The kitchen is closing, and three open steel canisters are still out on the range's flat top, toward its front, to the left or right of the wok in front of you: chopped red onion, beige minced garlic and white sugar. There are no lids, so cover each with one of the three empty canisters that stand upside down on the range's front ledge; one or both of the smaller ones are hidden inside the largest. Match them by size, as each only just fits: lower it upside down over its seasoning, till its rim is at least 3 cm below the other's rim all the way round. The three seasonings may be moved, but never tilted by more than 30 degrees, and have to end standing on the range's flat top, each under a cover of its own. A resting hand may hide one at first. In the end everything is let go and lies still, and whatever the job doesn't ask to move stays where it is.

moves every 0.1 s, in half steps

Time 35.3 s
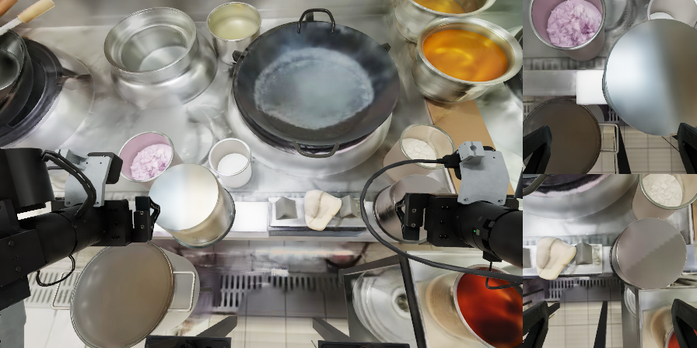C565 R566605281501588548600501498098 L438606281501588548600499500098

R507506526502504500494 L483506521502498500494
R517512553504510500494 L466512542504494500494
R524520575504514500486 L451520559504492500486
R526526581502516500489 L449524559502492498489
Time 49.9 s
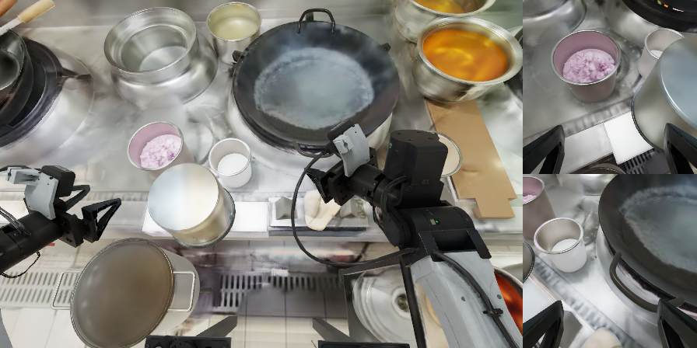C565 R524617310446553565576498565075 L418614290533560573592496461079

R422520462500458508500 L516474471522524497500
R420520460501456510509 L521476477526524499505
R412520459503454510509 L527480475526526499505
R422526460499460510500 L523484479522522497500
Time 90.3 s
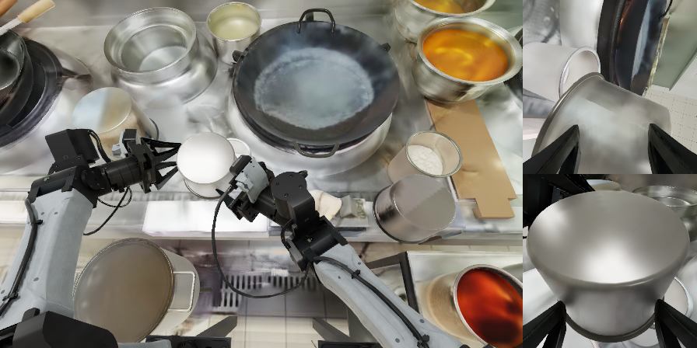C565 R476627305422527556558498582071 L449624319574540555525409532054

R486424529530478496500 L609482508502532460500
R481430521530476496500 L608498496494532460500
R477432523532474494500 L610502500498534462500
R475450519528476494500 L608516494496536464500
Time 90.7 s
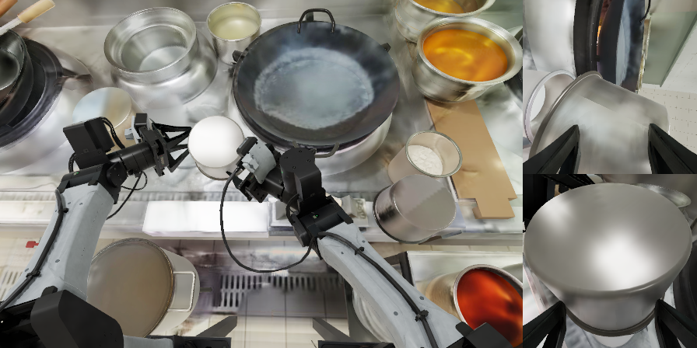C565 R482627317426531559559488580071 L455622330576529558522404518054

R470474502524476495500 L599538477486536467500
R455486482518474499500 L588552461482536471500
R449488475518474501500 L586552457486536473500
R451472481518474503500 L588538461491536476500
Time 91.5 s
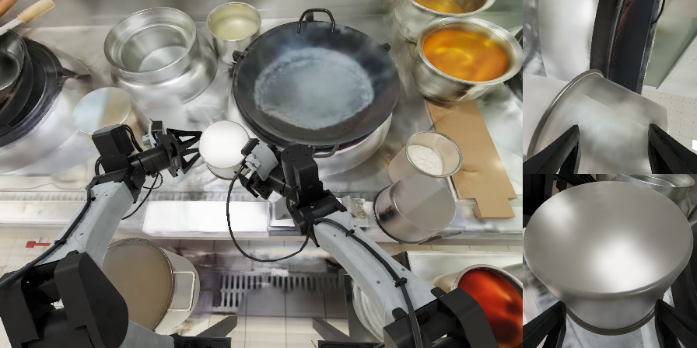C565 R484638321429538559558485580071 L457635334577529557517405525054

R456440494517474511500 L597504475497536486500
R454440493515474511500 L593506473495536486500
R451442491511474513500 L593508471495536488500
R447448487509474514500 L590514469493536488500
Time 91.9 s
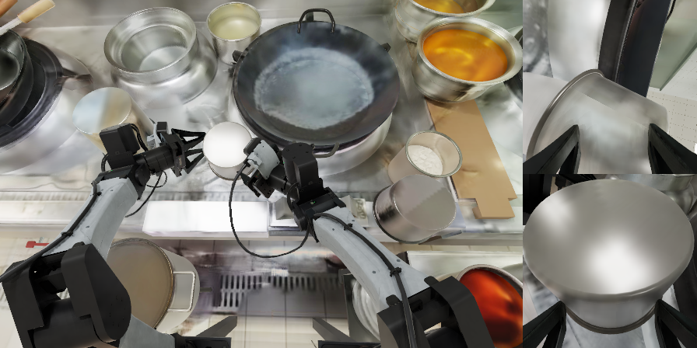C565 R485642323429541558558488580071 L458638336576532556519406529054

R443454485507474514500 L588522467493536488500
R441460483505474514500 L586530465491534488500
R437462481505474514500 L586538463491534488500
R435466486505476512500 L586550461491534488500
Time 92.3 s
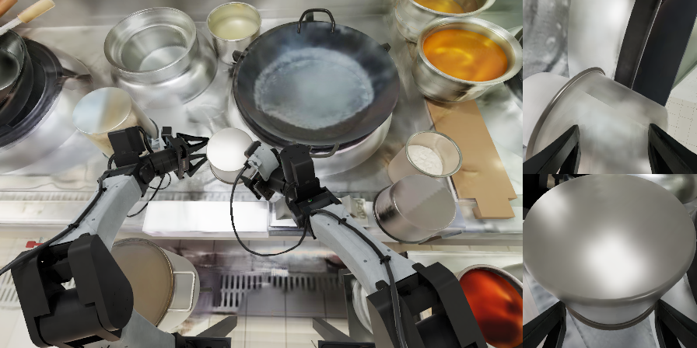C565 R485648323430545555558492581071 L458644336576537554521408533054

R435468488507476510500 L586560459493534486500
R435452488511476511500 L586546459495532484500
R441454487511478509500 L572540464495526486500
R447456487511480509500 L560536471497522490500
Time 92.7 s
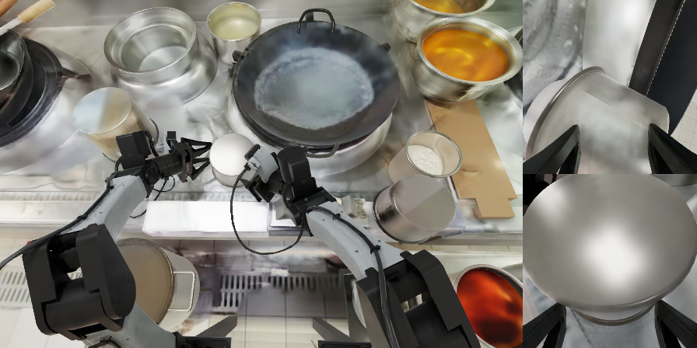C565 R485655323432551553559495581071 L459651336575539553523409534054

R449460489508480508500 L553536477498520492500
R457462486506480508500 L545528480500516494500
R461464486506482508500 L537520482500514494500
R465468486506482508500 L533516484500512494500
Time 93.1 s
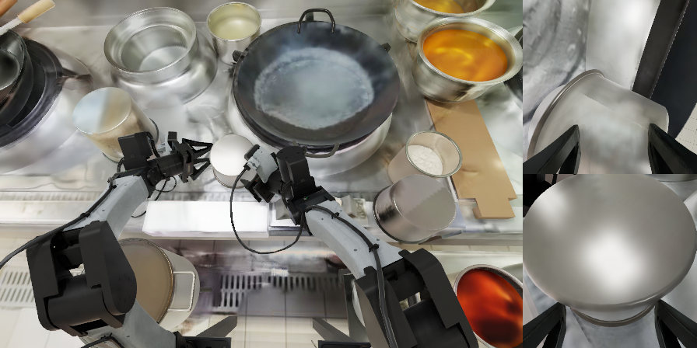C565 R485656323433552552559495580071 L459653337575539553524409533054

R467472486504484508500 L529514486500510496500
R471476486504484506500 L523512489502510496500
R475480485502486506500 L520512491502508498500
R479482485500486504500 L516510493502506498500
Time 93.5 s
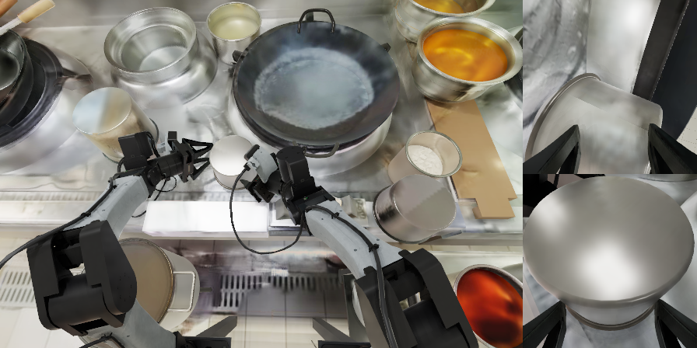C565 R485656323432552552559496581071 L458653337575539554525409532054

R481486485500488504500 L512508495502506498500
R481484487502488504500 L514508493502506496500
R481484487502488504500 L514508493500506496500
R481484487502488504500 L514510493500506496500
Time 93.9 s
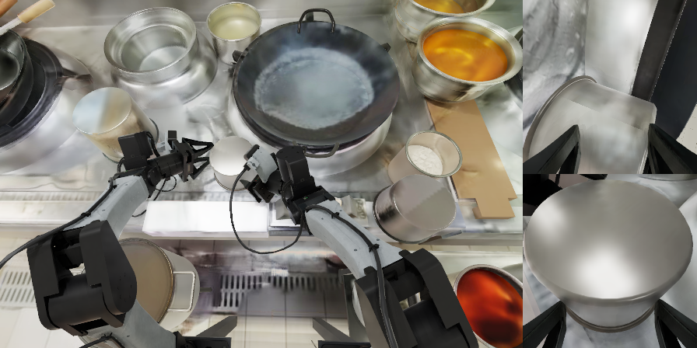C565 R485656323432553552559496581071 L458653337575539554525408531054

R481484487502488504500 L512510493500504496500
R481484487502488504500 L512510493500504496500
R481484487502488504500 L512512491498504496500
R481486487502490504500 L510514491496504496500
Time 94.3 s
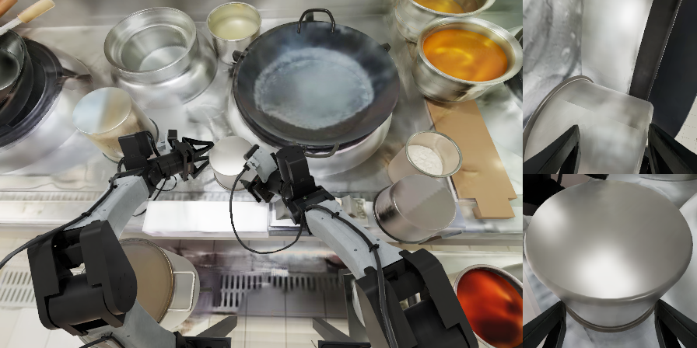C565 R485656323432553551558496581071 L459652338575538554525408529054

R483486487502490504500 L508516492496502498500
R483486487502490504500 L508516492
R483486489502490504500 L508516492494502498500
R483486489502490504500 L508514492494502498500
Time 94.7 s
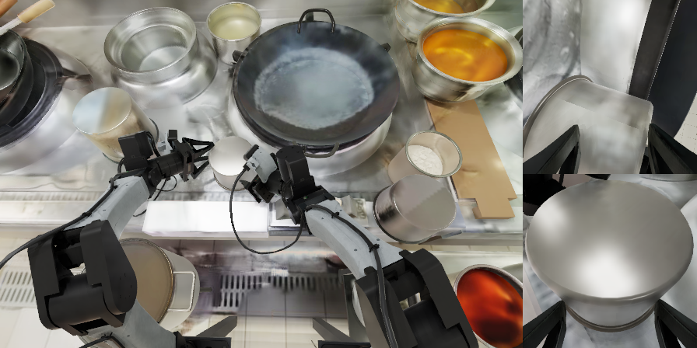C565 R485656323432553551558496582071 L459652337576537554525407528054

R485486491502492504500 L506514494494502498500
R485488491502492504500 L506514494
R485488491502492504500 L506512494
R485488491502492504500 L506512494
R485486491502492504500 L506512496
R485488491502492504500 L506512494
R485488491502492504500 L506512496
R485488491500492504500 L506512494
R485488491500492504500 L506512494
R485488491502494506500 L506512494
R485488491502494506500 L506512496
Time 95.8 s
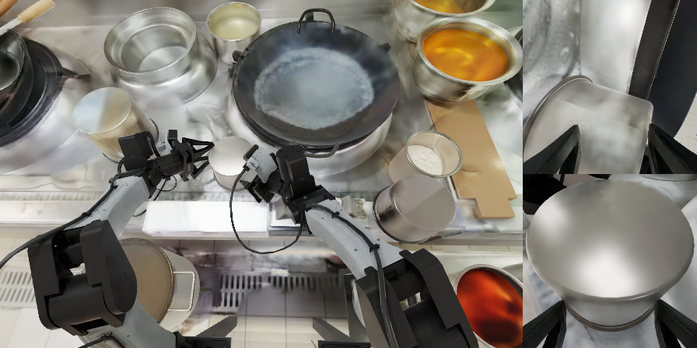C565 R485656322432553550557496582071 L459652337576537554525407528054

R487488491500494504500 L506512496
R494490492500496504514 L500508498496500500500
R500492494500498502500 L492504502498500500500
R512486491 L482492507
